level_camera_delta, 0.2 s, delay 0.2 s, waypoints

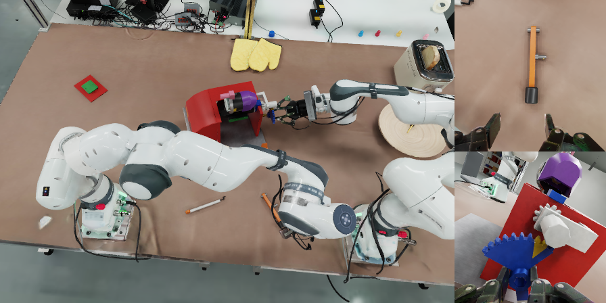R 208 1009 681, -97 22 -11, -21 -50 84, 26. L 240 992 195, -14 98 13, 86 5 50, 56. Camera 1110, 1 90 44, 100 -1 0

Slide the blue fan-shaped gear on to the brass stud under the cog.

R501500502500500500474 L508507502505499498500
